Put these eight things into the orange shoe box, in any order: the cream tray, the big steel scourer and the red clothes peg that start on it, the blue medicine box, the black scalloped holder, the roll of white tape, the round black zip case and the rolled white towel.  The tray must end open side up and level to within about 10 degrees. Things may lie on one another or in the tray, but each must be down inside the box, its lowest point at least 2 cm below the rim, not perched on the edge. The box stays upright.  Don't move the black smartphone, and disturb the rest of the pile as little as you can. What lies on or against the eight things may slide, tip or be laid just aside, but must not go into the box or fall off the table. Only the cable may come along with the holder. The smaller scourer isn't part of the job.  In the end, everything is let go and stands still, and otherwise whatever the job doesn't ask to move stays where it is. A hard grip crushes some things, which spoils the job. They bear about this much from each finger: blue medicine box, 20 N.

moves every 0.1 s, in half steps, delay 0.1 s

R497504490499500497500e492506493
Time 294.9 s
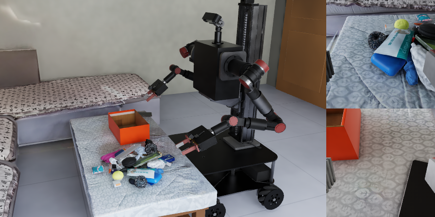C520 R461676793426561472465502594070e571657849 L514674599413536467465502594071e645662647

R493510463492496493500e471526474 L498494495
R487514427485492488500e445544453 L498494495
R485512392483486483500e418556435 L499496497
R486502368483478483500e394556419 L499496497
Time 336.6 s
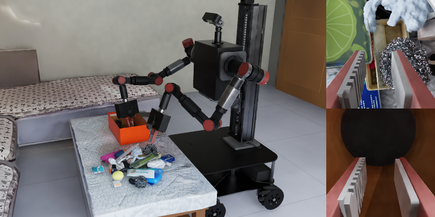C520 R443698719519596480427500432021e483637778 L477685638469592478453506588020e553654630

L450520479517504489500e466462470
L471510487511502493500e481476482
L489502494e492490493
L498498499
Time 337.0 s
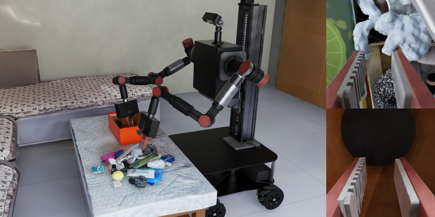C520 R443698719519596480427500432021e483637778 L468689635475596487455501589020e547647625

hold
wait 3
L497512497500500500494
L494524493502500501494
L494526493502500501491
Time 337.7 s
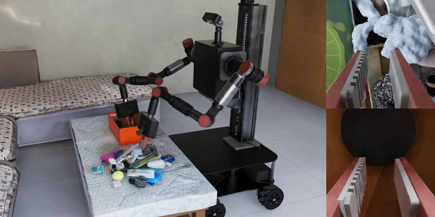C520 R443698719519596480427500432021e483637778 L467690634474596487456500590016e547647625

L494526493500498500492
L494528493500498500494
L497516497500500500495
L497514497
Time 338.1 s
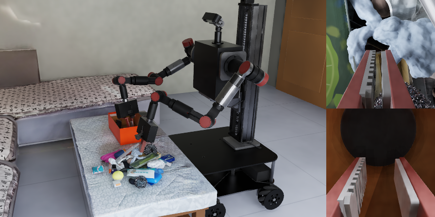C520 R443698719519596480427500432021e483637778 L466695633474596488455499589002e548648624

L493520495
L488514493
L485506490
L485502488
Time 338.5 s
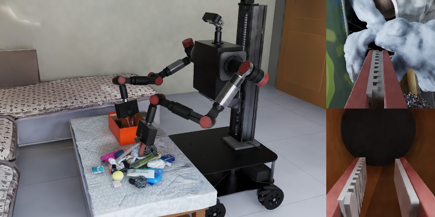C520 R443698719519596480427500432021e483637778 L465699632475596487455500589000e548648624

L483498487
L490492492
L498486495
L504480500500500500510
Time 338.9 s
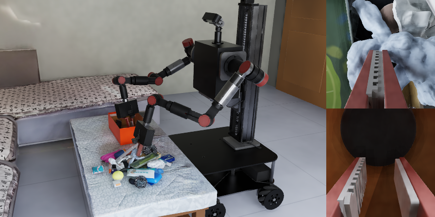C520 R443698719519596480427500432021e483637778 L462698629475596487455500589000e547646623

L509476504500500500510
L513476505500500500507
L509484504
L507482503
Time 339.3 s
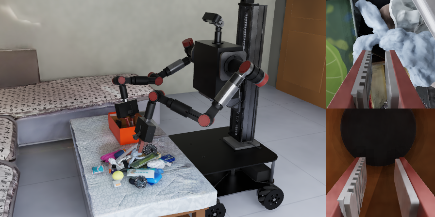C520 R443698719519596480427500432021e483637778 L464693630474596487456500590010e547646623

L509476504
L511474504
L509478504
L506490502
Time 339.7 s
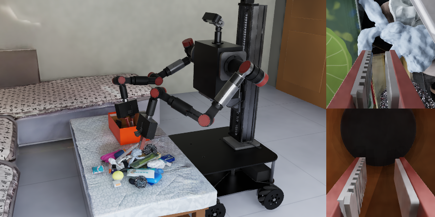C520 R443698719519596480427500432021e483637778 L466689631475596488455500590010e546646623

hold
hold
hold
L505500498497498501500e505504498
L519502496492494505500e517514489
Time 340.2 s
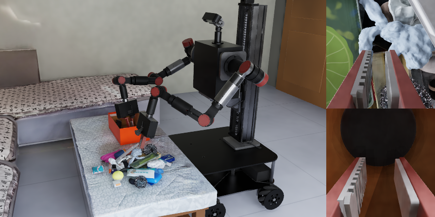C520 R443698719519596480427500432021e483637778 L466687631474596487455500589010e547646623

L537506499483490511500e531526480
L558512509482488514500e546536475
L575516522485490516500e555540474
L584518532492492516500e557538474
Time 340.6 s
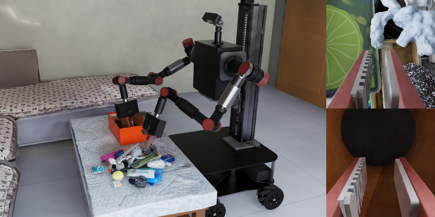C520 R443698719519596480427500432021e483637778 L475688633467591475448504585010e553651619

L584518538496494516500e553532478
L574516537500496511500e545524483
L548510525502498505500e530514490
L521504508e512506496
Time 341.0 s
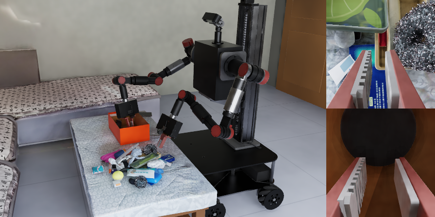C520 R443698719519596480427500432021e483637778 L491692640460587472444501583010e563657615

L504500501
hold
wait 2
L497512497
L494524493500502500500
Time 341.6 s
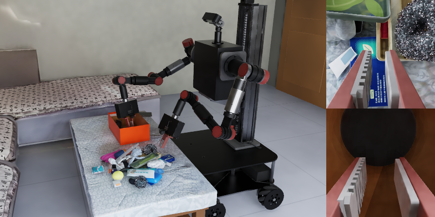C520 R443698719519596480427500432021e483637778 L492692641459587472444500583010e565658615

L494526493e528522517
L495520496e531528531
L496522499502502501500
L493524495
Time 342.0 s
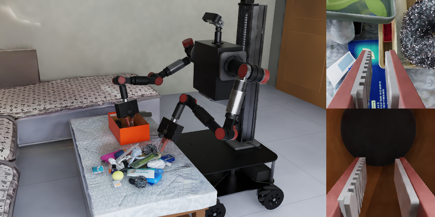C520 R443698719519596480427500432021e483637778 L491696639459587472445500583010e569661617

L492526493e523518524
L495516496e523522536
L496516499
L493520497
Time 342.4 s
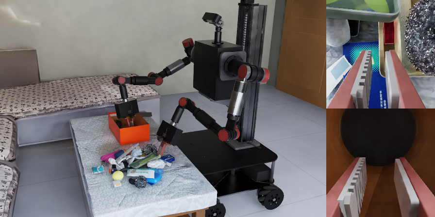C520 R443698719519596480427500432021e483637778 L490701638458587473445500584010e573664621

L491520495e512510519
L489520494e514512525
L496512499500500500495
L498502499500500500495
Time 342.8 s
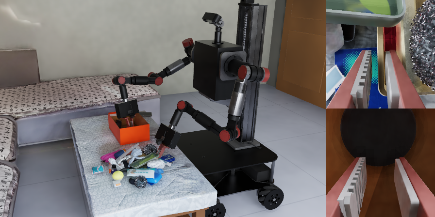C520 R443698719519596480427500432021e483637778 L488705637458587473445500584008e575665623

L500500500500500500494
hold
hold
hold
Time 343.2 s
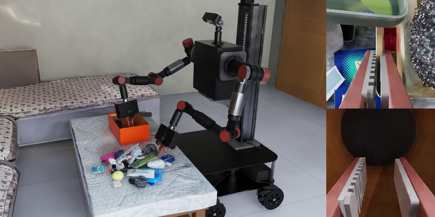C520 R443698719519596480427500432021e483637778 L488705637458587473445500584003e575666624

L511500506
L519498512
L522498515
L520498514e520514531
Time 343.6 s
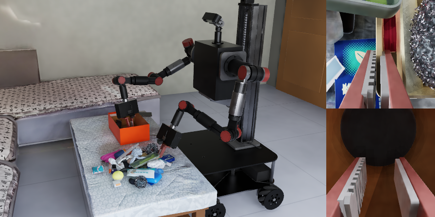C520 R443698719519596480427500432021e483637778 L490705638458587473446500584003e577666625

L519500512e523514536
L518500513
L515500510
L514500509
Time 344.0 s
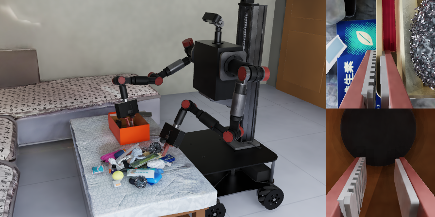C520 R443698719519596480427500432021e483637778 L494704641458587473445500584003e580669630

L512498509e516508530
L511498506e519510535
L511500506
L509500505
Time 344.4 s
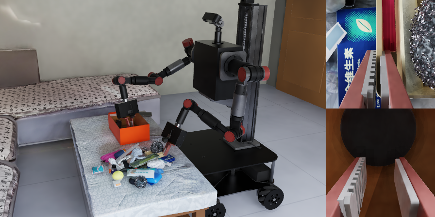C520 R443698719519596480427500432021e483637778 L496704642458587473445500584003e583670634

L508500507
L509500505e512504524
L507500505e515506527
L508500507
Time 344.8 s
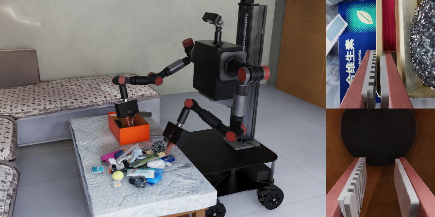C520 R443698719519596480427500432021e483637778 L498704643458587473445500584003e585671636

L509498505
L509498505
L509500505e513504522
L509500505e513504527
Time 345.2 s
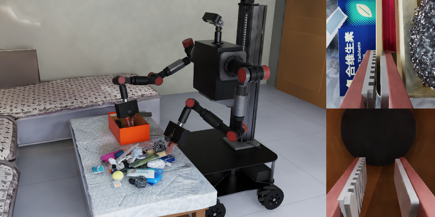C520 R443698719519596480427500432021e483637778 L500704645458587473446500584003e587671638

L509500505
L507500505
L504500501
Le503500510
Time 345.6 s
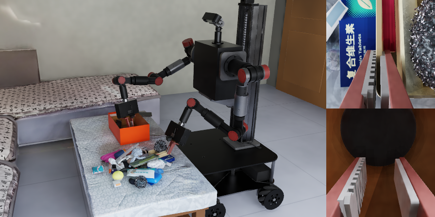C520 R443698719519596480427500432021e483637778 L501704645458587473445500584003e589672642

Le502500511
hold
hold
hold
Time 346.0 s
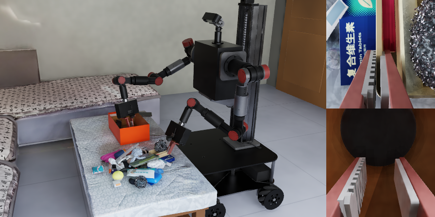C520 R443698719519596480427500432021e483637778 L501704646459587473445500584003e590672643

L509494505
L517488511
L520486514
L514490509e513500528
L507484505e505498532
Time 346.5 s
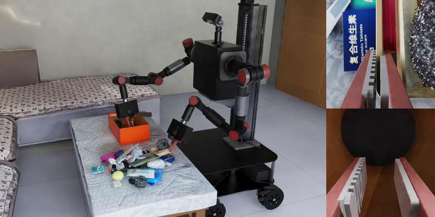C520 R443698719519596480427500432021e483637778 L504701648458587473445500584003e591672644

L503476503
L501472503
L502470501
L502476501e494496528
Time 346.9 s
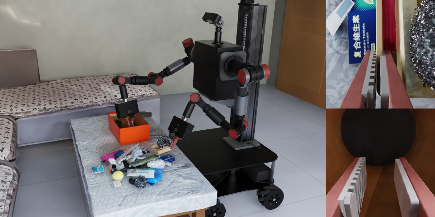C520 R443698719519596480427500432021e483637778 L505697648459587473445500584003e590672649

L500476500e494494532
L499474502
L500472500
L498472499
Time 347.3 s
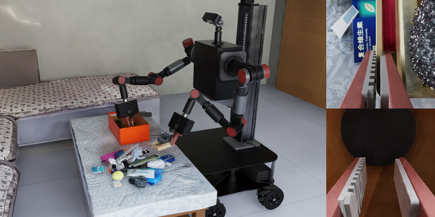C520 R443698719519596480427500432021e483637778 L505692648459587473445500584003e588671653

L498476499
L500488500e496496522
Le503498520
hold
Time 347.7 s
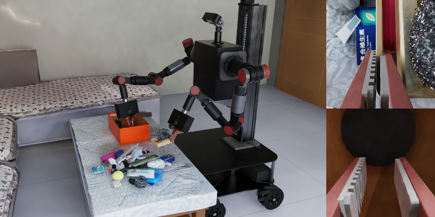C520 R443698719519596480427500432021e483637778 L505687648458587473446500584003e586670655

hold
hold
L494498504500504500498e496498500
L481494516500512500498e487498495
L466490532501522503498e478496485
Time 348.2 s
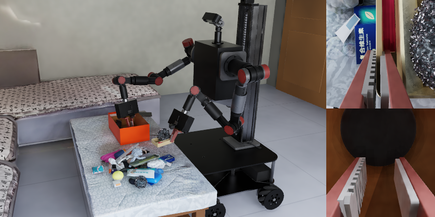C520 R443698719519596480427500432021e483637778 L504687649458587474447500585003e585669655

L454486549502534505498e470496478
L444482562500542504498e460492470
L443480572500548504498e451488466
L444476579500554504498e448484461
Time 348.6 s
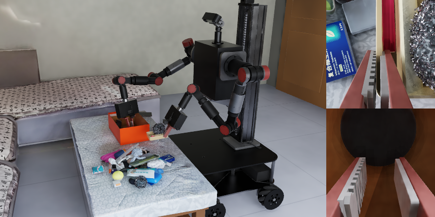C520 R443698719519596480427500432021e483637778 L494684661450586487472498596003e578668651

L453476585499558504498e444480457
L461476586499558504498e442476456
L472478584497558503498e444472457
L485480578496556500498e444468457
